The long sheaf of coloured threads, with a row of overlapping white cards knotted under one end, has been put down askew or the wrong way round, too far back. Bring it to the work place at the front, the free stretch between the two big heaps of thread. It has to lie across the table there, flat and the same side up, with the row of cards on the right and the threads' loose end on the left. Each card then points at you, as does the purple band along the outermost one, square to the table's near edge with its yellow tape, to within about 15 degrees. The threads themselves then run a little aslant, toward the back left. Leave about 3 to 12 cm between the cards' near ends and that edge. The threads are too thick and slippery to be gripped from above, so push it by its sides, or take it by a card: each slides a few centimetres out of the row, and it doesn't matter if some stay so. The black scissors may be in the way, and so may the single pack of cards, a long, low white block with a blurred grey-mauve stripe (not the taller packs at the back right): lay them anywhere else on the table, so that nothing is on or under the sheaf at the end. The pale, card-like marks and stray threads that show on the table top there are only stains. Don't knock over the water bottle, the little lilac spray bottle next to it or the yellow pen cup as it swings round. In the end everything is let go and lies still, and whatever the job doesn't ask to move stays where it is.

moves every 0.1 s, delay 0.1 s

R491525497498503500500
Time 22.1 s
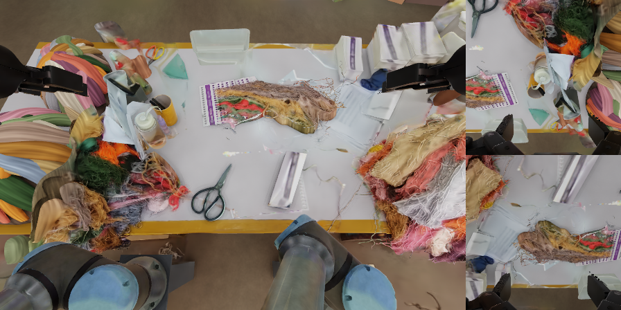C564 R589587331500586550400500499088 L420587328500587549400501500087

R481549493497507501500
R473569490496510502500
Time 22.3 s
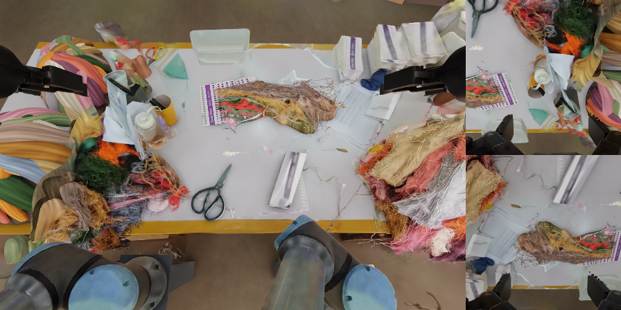C564 R588591331501587549400500501088 L420587328500587549400501500087

R474568490496510501500
R474568491496510501500
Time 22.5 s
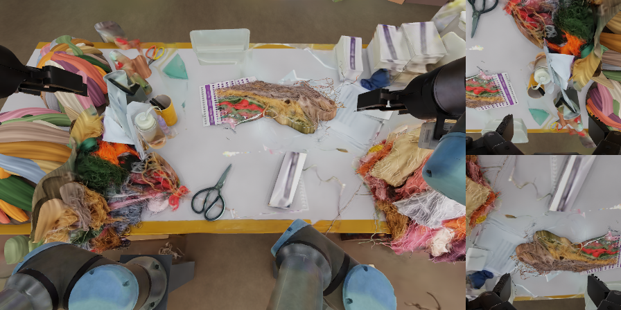C564 R583604329503588547400499508088 L420587328500587549400501500087

R474567491496509501500
R474567490497510501500
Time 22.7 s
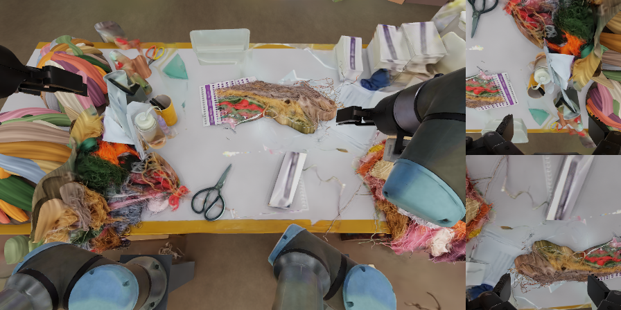C564 R579616327505589544401499514088 L420587328500587549400501500087

R475568490497509501500
R475568490496510500500
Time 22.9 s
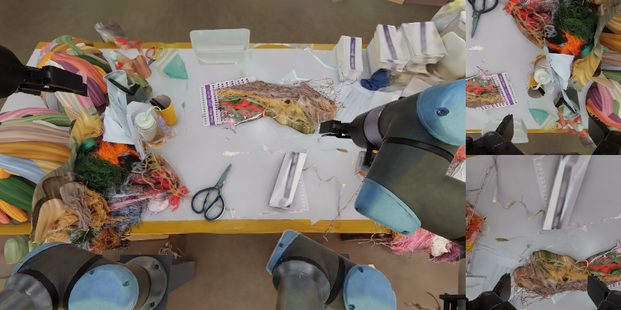C564 R574628325507590543402499520088 L420587328500587549400501500087

R476567491496509501500
R477565492497509500500
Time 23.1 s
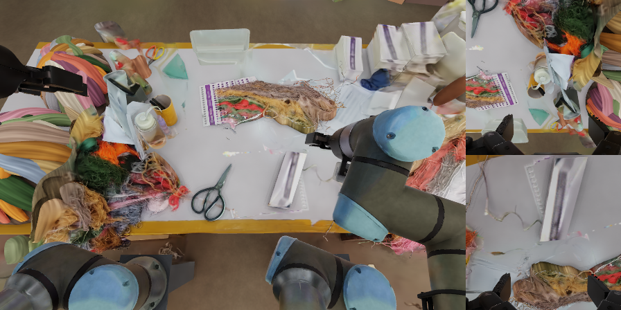C564 R570640324510591540403499526088 L420587328500587549400501500087

R480564492498508500500
R483561493498507500500
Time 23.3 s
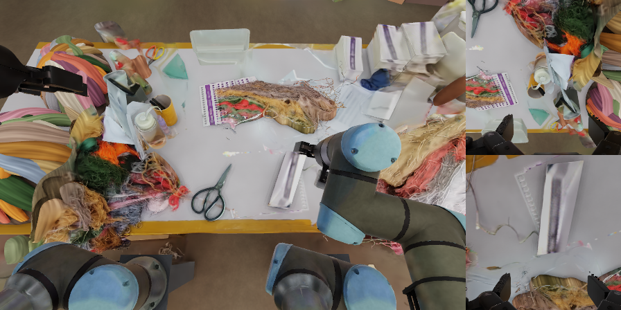C564 R566652322512592538405499531088 L420587328500587549400501500087

R486560494498506500500
R492558497498504500500
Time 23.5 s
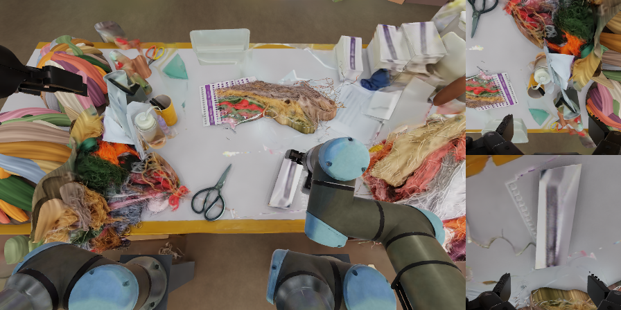C564 R563663321513592537406500535088 L420587328500587549400501500087

R496557498
R500536499
